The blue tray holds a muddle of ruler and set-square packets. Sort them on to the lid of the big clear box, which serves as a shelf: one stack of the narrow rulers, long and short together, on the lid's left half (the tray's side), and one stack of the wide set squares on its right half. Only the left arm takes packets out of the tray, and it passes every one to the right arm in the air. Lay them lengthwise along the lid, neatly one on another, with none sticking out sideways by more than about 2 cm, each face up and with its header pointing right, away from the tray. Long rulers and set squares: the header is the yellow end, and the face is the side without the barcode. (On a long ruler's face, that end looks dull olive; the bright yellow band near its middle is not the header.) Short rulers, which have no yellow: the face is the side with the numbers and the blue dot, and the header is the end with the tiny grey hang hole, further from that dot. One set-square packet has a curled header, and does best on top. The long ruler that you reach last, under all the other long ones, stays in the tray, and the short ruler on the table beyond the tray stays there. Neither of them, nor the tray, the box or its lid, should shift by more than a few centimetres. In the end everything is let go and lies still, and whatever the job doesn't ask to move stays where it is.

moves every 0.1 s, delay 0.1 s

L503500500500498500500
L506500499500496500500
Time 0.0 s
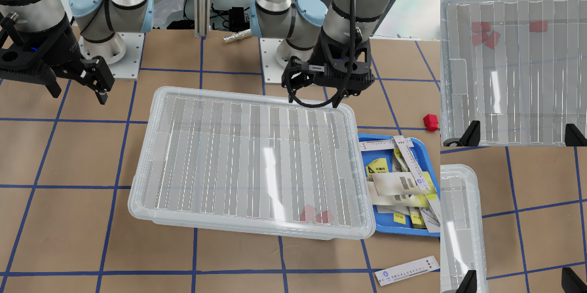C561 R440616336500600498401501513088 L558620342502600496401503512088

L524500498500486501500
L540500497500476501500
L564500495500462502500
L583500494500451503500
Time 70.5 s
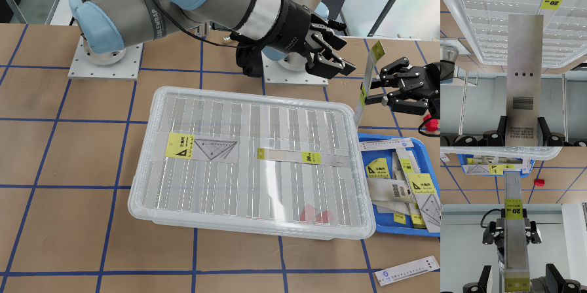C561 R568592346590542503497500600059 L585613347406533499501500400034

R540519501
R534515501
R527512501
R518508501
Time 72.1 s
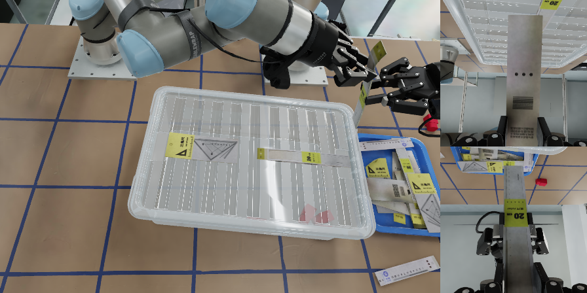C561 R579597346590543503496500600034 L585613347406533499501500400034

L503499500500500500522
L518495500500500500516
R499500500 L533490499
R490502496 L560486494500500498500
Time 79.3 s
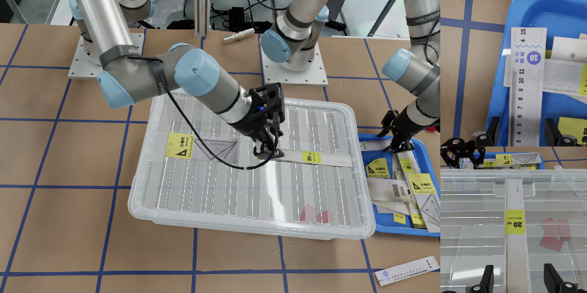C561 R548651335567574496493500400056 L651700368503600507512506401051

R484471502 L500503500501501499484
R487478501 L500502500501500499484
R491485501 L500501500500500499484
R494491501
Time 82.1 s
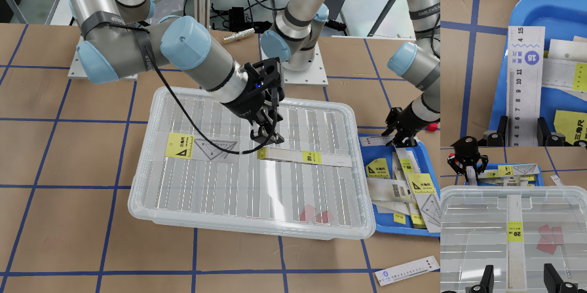C561 R547634337568573497495500400056 L651689368502600507511507401034

R561463525500492496500 L475395491499508504490
R564478526500495498500 L453391484499507504490
R565487526500497499500 L436390477499506503490
R553494521 L421392472499504502490
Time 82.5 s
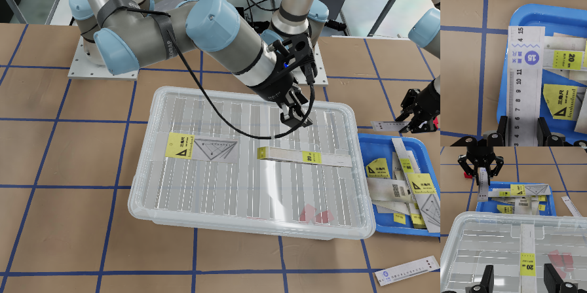C561 R561625343570571501501500400056 L644664365500600507505507400034

R542497516 L412395469
R527499510 L407414468
R516500506 L405432468
R509500503 L406455468
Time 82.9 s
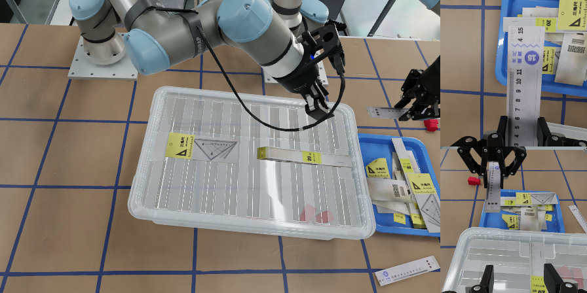C561 R570625346570571501502500400056 L623641357499600506503507400034

R504500502 L408473468
R502500501 L424485474
L439493479
L460497487
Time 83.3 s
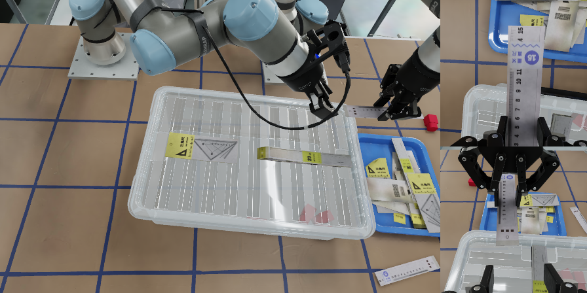C561 R572625347570571501502500400056 L601634349499600506503506400034

L476498492
L487499496
L493499498
L497500499
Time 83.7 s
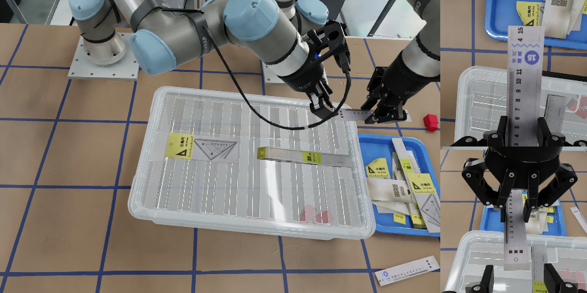C561 R572625347570571501502500400056 L597634347499600506503506400034

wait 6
R503502500
R507504500501500499500
R514510500
R521516501
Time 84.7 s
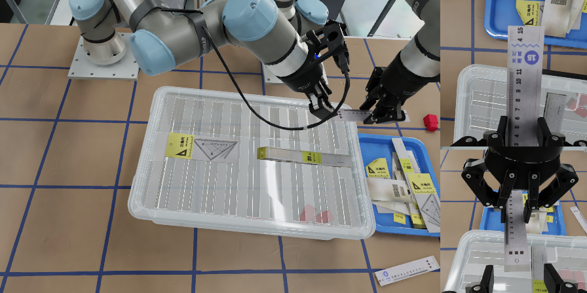C561 R572625347571571502502500400056 L597634347499600506503506400034

R526522501
R528525501
R525523500
R521520500
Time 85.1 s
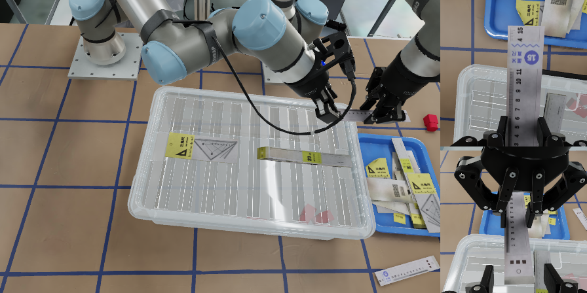C561 R578630347571570502502501400056 L597634347499600506503506400034

R515515500
R510510500
R507507500501500500467
R504505500501500500467
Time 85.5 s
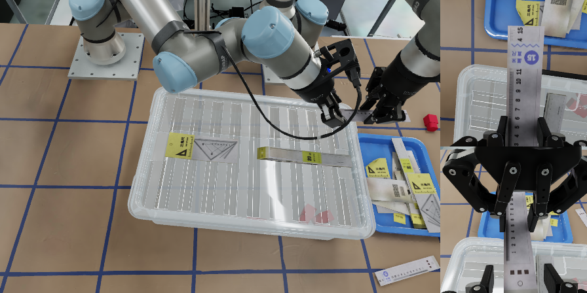C561 R581633347571570502502501400056 L597634347499600506503506400034

R503504500501500500467
R502503500
R501502500500500500476
R501501500500500500489
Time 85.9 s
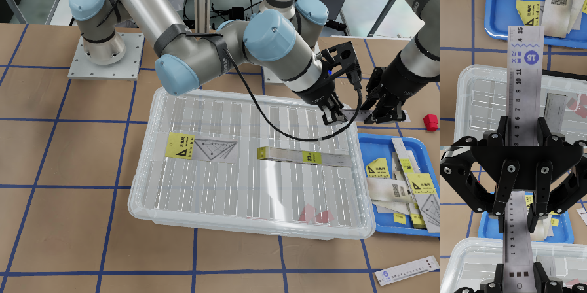C561 R582633347571570503502502400034 L597634347499600506503506400034

R500501501500500500489
R500500501500500500489
L499499500500500500522
L499499500500500500522
L499498500500500500522
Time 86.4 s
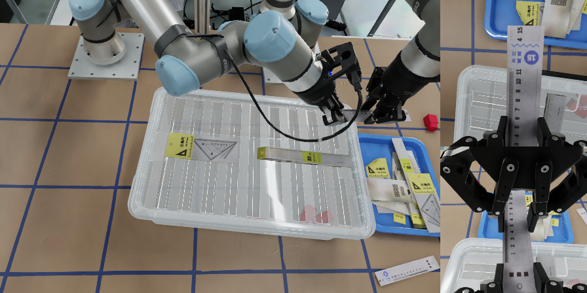C561 R582634347571570503502502400034 L597634347499600506503506400034

L499498500500500500522
R499500500 L501491499500499500516
R498500499500501502490 L504484498
R487507495499505506490 L520478493498500499500
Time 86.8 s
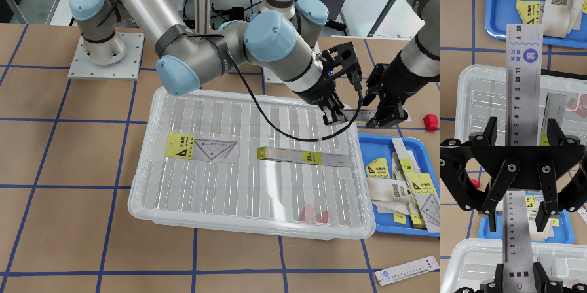C561 R582634347571571502502502400034 L597632347499600506503506400056

R477514491499509510490 L535475488497500499500
R462522486499509510490 L555484483495501499531
R450528482499508508490 L569494480494501499531
R441533479500505506490 L579515478495500499531
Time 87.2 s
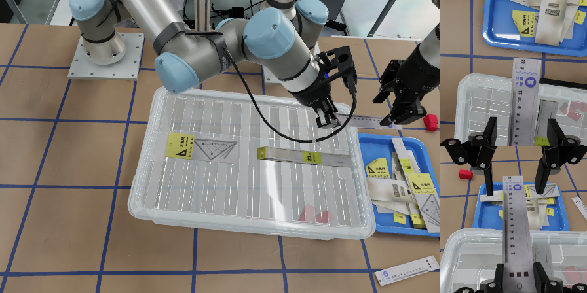C561 R574639344565576498495501400034 L608628344500600503503503400062

R436536476500503503490 L585533477496500499531
R435536476 L587547477498500500520
R435536476 L588557478499500500506
R447529481 L576562481
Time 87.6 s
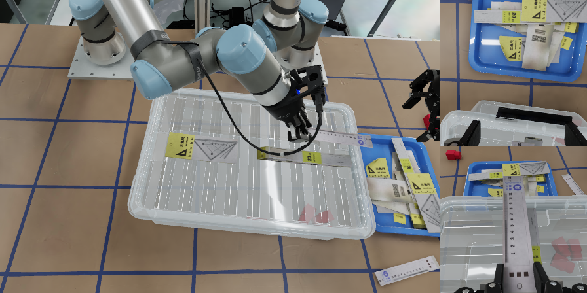C561 R559648338563577497493501400034 L629638338500600500503500400087

R458522485 L564565485
R473514490 L544555490
R484507494 L528544494
R492503497 L515529497
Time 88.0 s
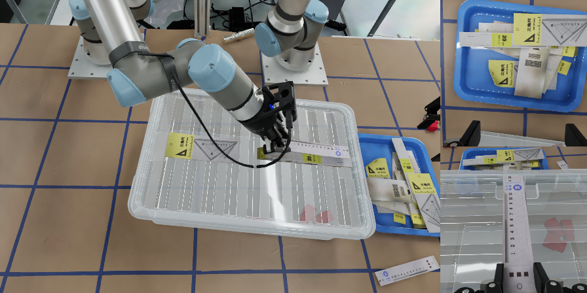C561 R551653336563577497493501400034 L641651335500600500503500400087

R496500498 L508518498
R498499499 L504510499
R499498499 L502505500
R500498500 L501503500
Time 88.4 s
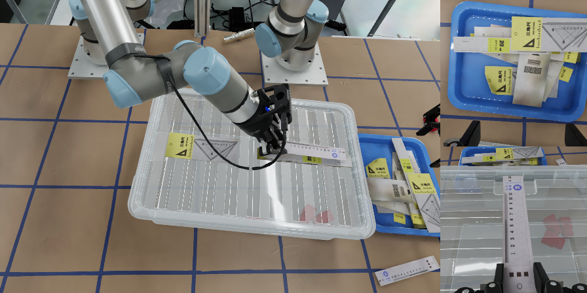C561 R550653335564577496493501400034 L642654335500600500503500400087

hold
hold
hold
hold
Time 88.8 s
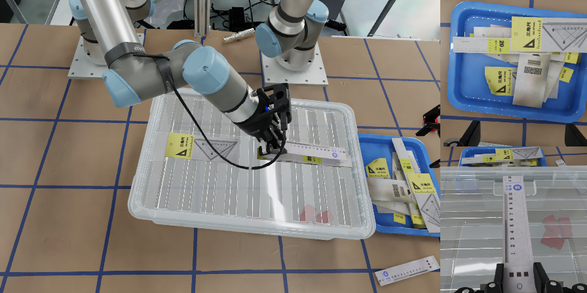C561 R550653335564577496493501400034 L643655335500600500502500400087

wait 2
R500502500 L504501497500504500500
R500503500 L508502494500508500500
R500506500 L522514482500526499500
R500510500 L536526471500542498500
R500513500 L549542462500559497500
R500516500 L558555455501570497500
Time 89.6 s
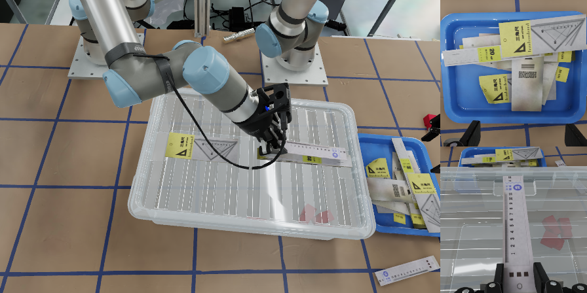C561 R550653335564577496493501400034 L648659330501600500479500402087

R500515500 L563565452502577497500
R500513500 L565570450502581496500
R500510500 L561574453503582496500
R500508500 L556575457503582496500
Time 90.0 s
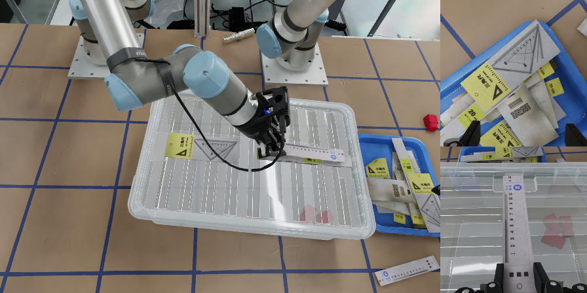C561 R550656335564577496493501400034 L665677317504600500419503442087

R500506500500500500522 L542570468503570497500
R499506500500500500522 L529565478503558497500
R499505500500500500522 L517548488502539498500
R499504500500500501522 L509534494501524499500
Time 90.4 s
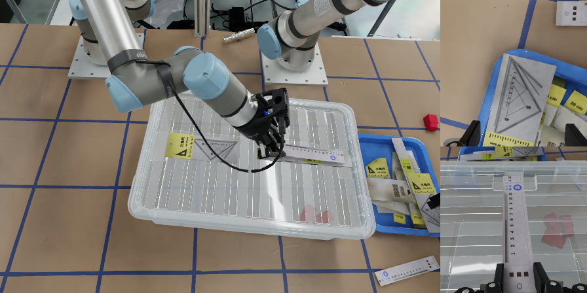C561 R550657335564577496493500400045 L673692311506600500401506489087

R499504500500500501518 L505520497501513499500
R500504500 L502511499501506500500
R500503500 L501506500
R500502500 L501503500
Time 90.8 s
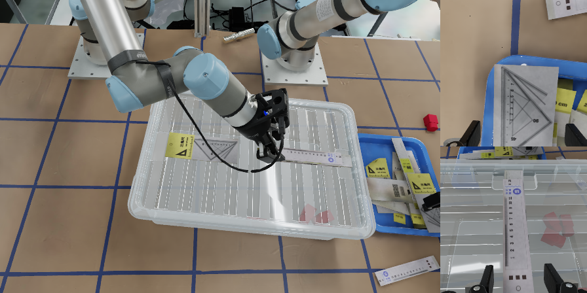C561 R550657335563577496493500400056 L674696311506600500400506497087

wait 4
R500497500 L500501500
R500496500 L500503500499500499500
R500489500 L500508500
R500481500 L500513500498500499500
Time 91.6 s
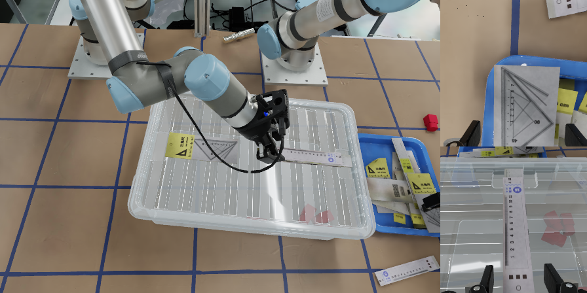C561 R550657335563578496493501400056 L674697310507600500400507497087

R496474501 L500517500
R492468501 L500519500
R488465501 L500517500
R484464501 L500514500
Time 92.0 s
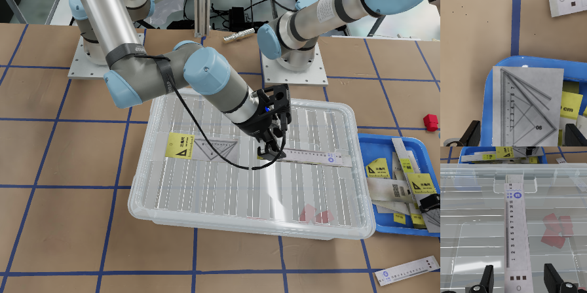C561 R549652335563578496493501400056 L674701310507600499400507497087

R482464501 L500510500
R480465501 L499506500
R483471501 L499504500500500500487
R486477500 L499502500500500500487
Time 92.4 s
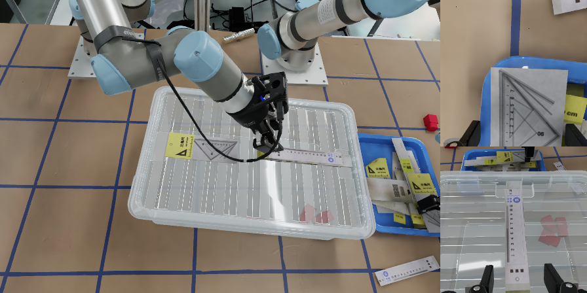C561 R545643336563578496493501400056 L674703310508600498400507497087

R490484500 L499501500500500500487
R494490500
R496493500 L499500500500500500484
R498496500 L499500500500500500487
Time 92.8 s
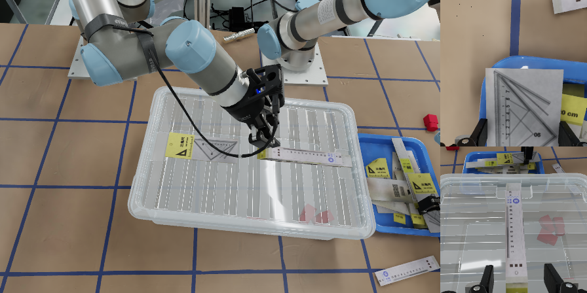C561 R543641336563578496493501400056 L674703310508600498400507497074

R498497500 L500500500500500500487
R499497500 L500499500500500500487
R499498500 L500500500500500500489
L500500500500500500489
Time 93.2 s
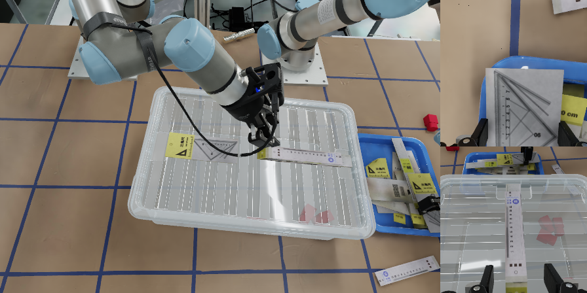C561 R543640336563577496493500400056 L674703310508600498400508497073

L500500500500500500489
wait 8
R500494500 L500496501
R500488500 L500492500
R505476502500500499531 L500472501
R510464504500499498531 L500452500
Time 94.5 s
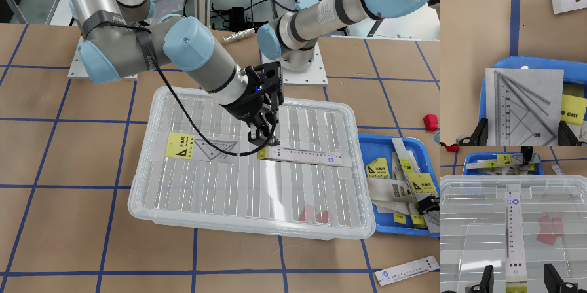C561 R543638336563577496493501400056 L674702311507600499400507497073

R525457512500495494531 L500427499499498500490
R538453518499491491531 L500409499499497500490
R549462523499491491522 L492397504499482501490
R556473526499492492508 L483390508498468502490
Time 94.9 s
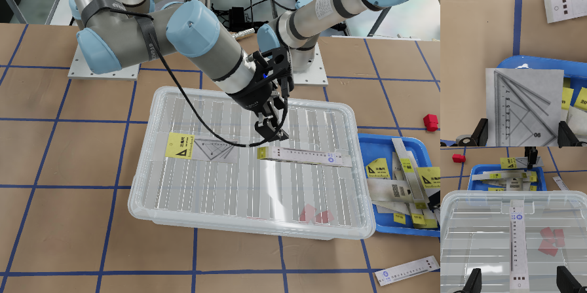C561 R549628338567574498497500400088 L674686311507600499400507495073

R556485526500494494500 L462387519498449502490
R554493525500496496500 L444386527498435503490
R541497519 L425388536498426502490
R528499513 L412391543499420502490
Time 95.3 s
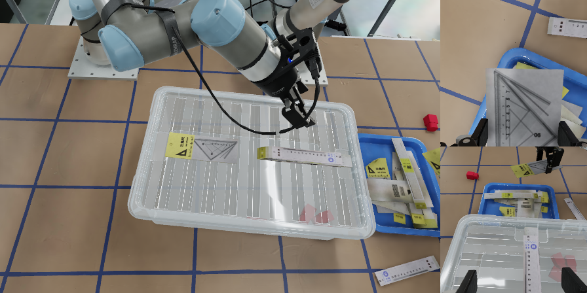C561 R563625345571571502502500400087 L662656316505600500416504446073

R516500508 L404408547499418502490
R509500504 L398425551500416502490
R504500502 L394448553500423501490
R502500501 L391466554500430501490
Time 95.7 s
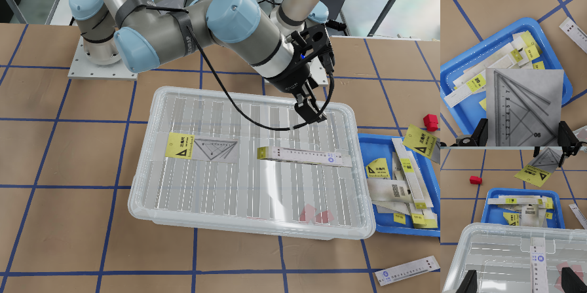C561 R566625346571570502503500400087 L643639325503600502457503410073

L389479555500448501490
L390489555500465500490
L399494551500480500490
L408497546500490500490
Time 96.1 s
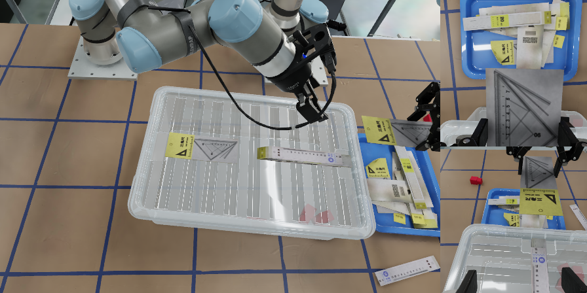C561 R566625347571570502503500400087 L616634338501600503498503400073

L428498536500495500490
L446499528
L466499518
L481499511
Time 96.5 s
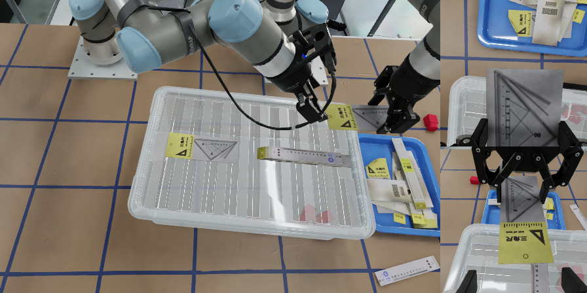C561 R566625346571570502503500400087 L599634346501600503502503400073

L490498506
L495498503
L498498502
L499498501
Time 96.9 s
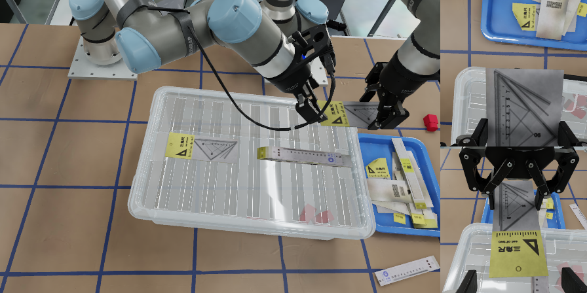C561 R566625346571570502503500400087 L597634347501600503502503400073

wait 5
R504502500
R507505500
R514510500
R521516500
R525522500
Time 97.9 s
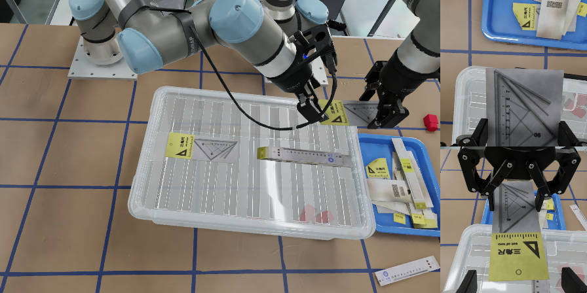C561 R568626347571570502503500400087 L597634347501600503502503400073

R527525500
R524523500
R520520500
R514515499
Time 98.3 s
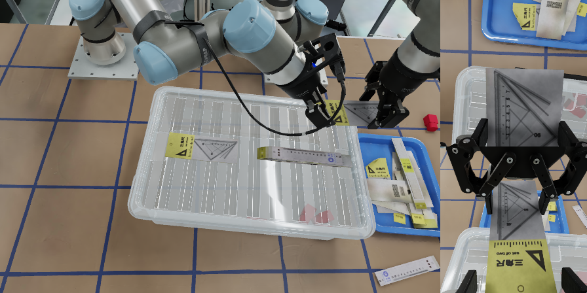C561 R574631347571570502503500400087 L597634347501600503502503400073

R510510499
R506507499500500500474
R504505499500500500474
R503504500500500500474
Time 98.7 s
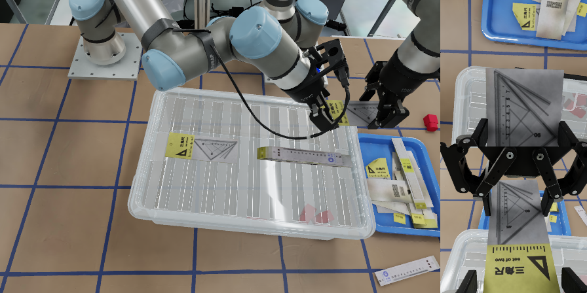C561 R576633347571570502503500400087 L597634347501600503502503400073

R502503500
R501502500500500500483
R501502500500500500488
R501501500500500500488
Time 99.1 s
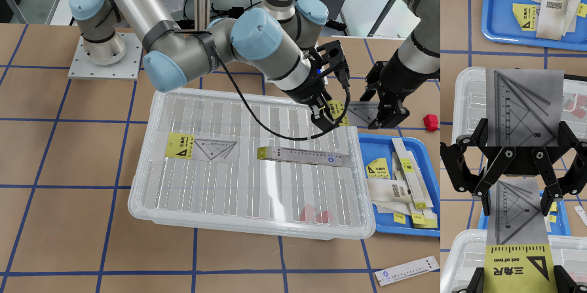C561 R576633347571570502503500400074 L597634347501600503502503400073

R501501500500500500488
L499500500500500500515
L499500500500500500515
L499499500500500500515
L499498500500500500515
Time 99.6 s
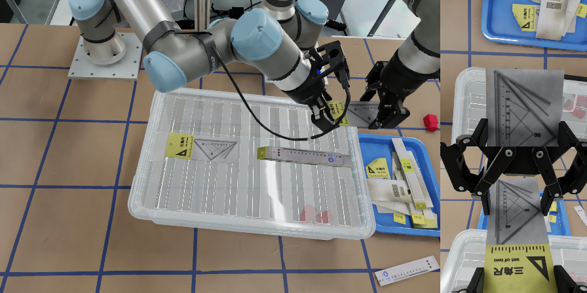C561 R576633347571570502502500400074 L597634347501600503502503400077

R500501501500501501490 L501492500500500500511
R499500500 L503485499
R490500499500506504490 L519479495
R482500498500509507490 L534475490498500501500
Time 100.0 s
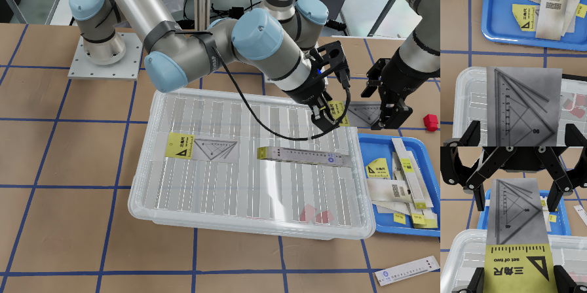C561 R576634346571571501502500400074 L598632347501600503502503400087

R459499497500509507490 L554484485
R440499496500508506490 L568494481497499502500
R419500495500506504490 L578515479497499501500
R403500493500504502490 L584533478
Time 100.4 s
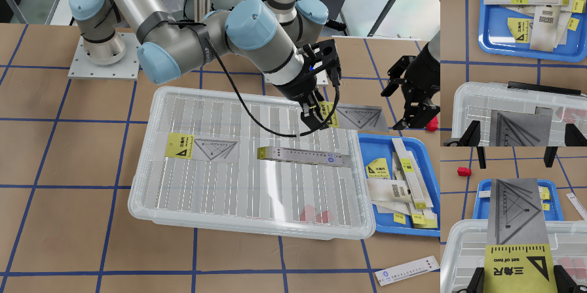C561 R563634345566575496494500400074 L613629342500600501502501400087

R394508493 L586548477
R388516493 L587557477
R386528494 L576563481
R385537494 L564565484
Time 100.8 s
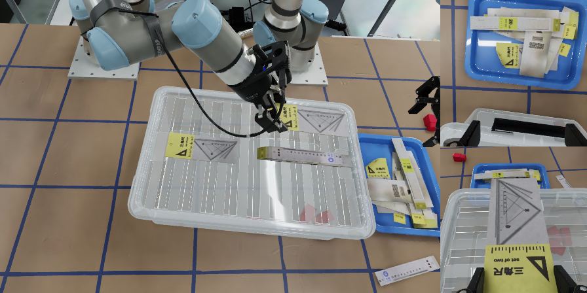C561 R537638343566575495492500400074 L633642337500600500503500400087

R385543494 L544555490
R384547494 L527544494
R388548494 L515529498
R391548495 L507517499
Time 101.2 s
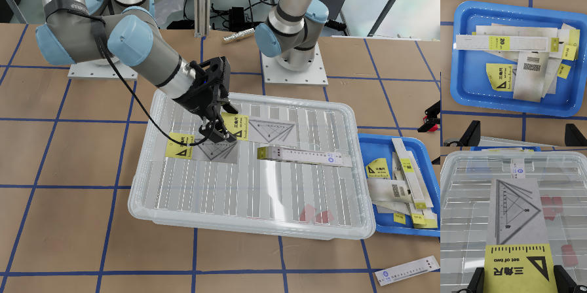C561 R509649341566575495492500400074 L642653335500600500503500400087

R408539496 L503509500
R424530497 L501505500
R448519499 L500503500
R467511500
